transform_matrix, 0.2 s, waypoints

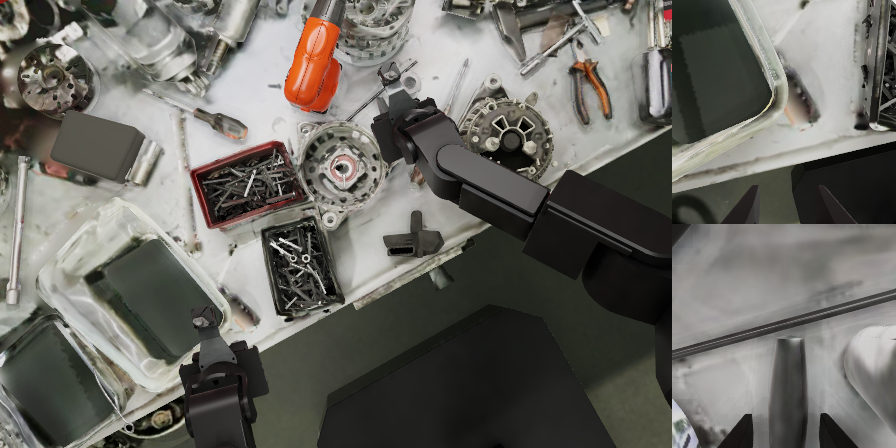R 625 -118 19, 42 6 -91, -5 -99 -9, 30. L 434 254 160, 33 -9 -94, -25 -97 0, 25. Camera 455 74 1212, 6 -3 -100, -48 -88 0
right matrix: 0.908 -0.046 0.415 0.625 -0.079 -0.995 0.064 -0.118 0.410 -0.091 -0.907 0.019; gripper: 0.030
left matrix: 0.910 -0.248 0.333 0.434 -0.233 -0.969 -0.086 0.254 0.344 0.001 -0.939 0.160; gripper: 0.025

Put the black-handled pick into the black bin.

right matrix: 0.907 -0.046 0.419 0.625 -0.082 -0.994 0.070 -0.118 0.413 -0.098 -0.905 0.019; gripper: 0.006
left gripper: 0.026
